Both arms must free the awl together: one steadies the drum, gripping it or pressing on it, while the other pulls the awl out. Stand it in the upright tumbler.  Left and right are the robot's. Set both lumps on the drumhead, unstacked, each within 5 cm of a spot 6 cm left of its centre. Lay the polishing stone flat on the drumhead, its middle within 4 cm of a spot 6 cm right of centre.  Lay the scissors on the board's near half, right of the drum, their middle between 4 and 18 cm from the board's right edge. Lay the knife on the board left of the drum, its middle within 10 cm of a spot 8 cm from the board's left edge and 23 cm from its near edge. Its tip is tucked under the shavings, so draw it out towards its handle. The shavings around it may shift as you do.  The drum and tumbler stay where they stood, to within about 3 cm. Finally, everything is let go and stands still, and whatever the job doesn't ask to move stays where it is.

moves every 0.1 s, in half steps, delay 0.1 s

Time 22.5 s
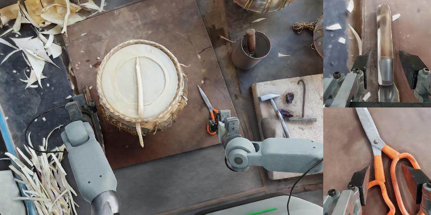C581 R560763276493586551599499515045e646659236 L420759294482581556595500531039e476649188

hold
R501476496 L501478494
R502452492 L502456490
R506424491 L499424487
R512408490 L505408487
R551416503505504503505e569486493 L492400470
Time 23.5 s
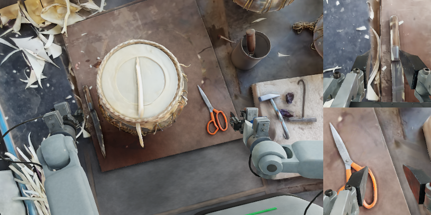C581 R581740278498582557600498507049e668652233 L415730280483581556595499531039e466643161

R624460525514518501500e590468452 L482464461
R624460523515516499500e588468443 L502488482
R629464520512516501500 L501496496
R627466526514516501500 L504500501e484476499
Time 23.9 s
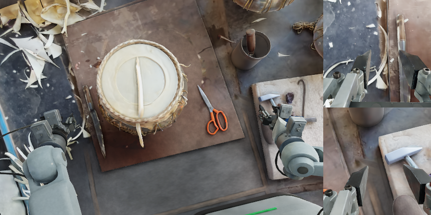C581 R608732284506575565600497494049e686645226 L411724274482581556595500531039e460635154

R629468528515518499500 Le482470500
R614496523513516499500e551466454 L497500497
R602520522512514501500e535482452
R568544507506512499500 L504502501
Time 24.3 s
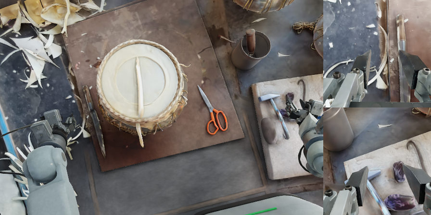C581 R632728290514568572598499482049e698636219 L412724274482581556595500531039e458632154

R538546504505508497500 Le484472501
R506530501 Le484472501
R506512499 L495498497
hold
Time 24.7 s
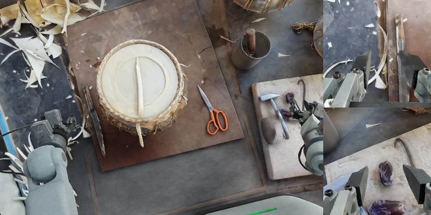C581 R638735290518566573597499477049e699637216 L412724274482581556595500530039e457630154

hold
hold
hold
L498498502
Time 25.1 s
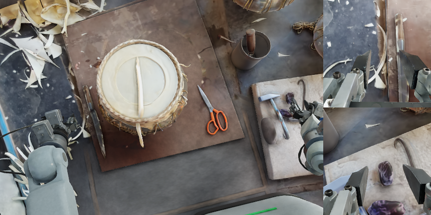C581 R638735291518566573597499477049e699637216 L412724274483581556595499531039e457630154

hold
hold
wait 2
R505520507
R508540512500496498500
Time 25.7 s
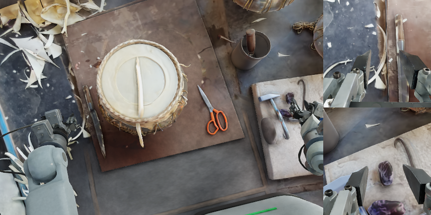C581 R639736291517566573597499477049e698638216 L412724274482581556595500531039e456629154

R509558516500494498500
R510568519
R513558517498498498500
R509546514
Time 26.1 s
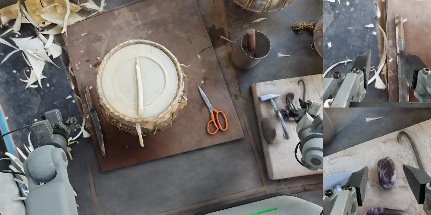C581 R640747294515566574598499481049e696641216 L412724274482581556595500531039e456629154

R505532513e488518489
R500526508e488518487
R503518505
R501514504
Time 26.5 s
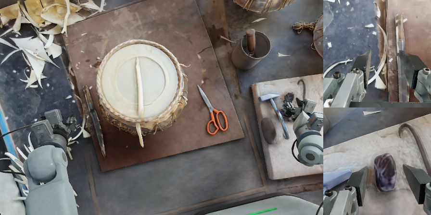C581 R641753296515566574598498481049e693645215 L412724274482581556595500531039e456629154

R500508502500500502460
R498502502500500502460
R500500500500500500462
R502500500500500500470
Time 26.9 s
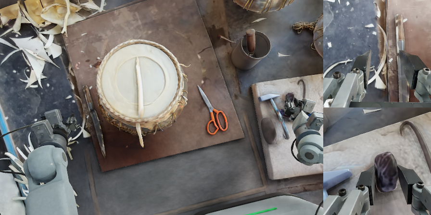C581 R641754297515566574598499482030e692645215 L412724274482581556595500531039e456629154

R502500500500500500470
R502500500500500500470
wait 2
R500474500
R500450500
R484426499
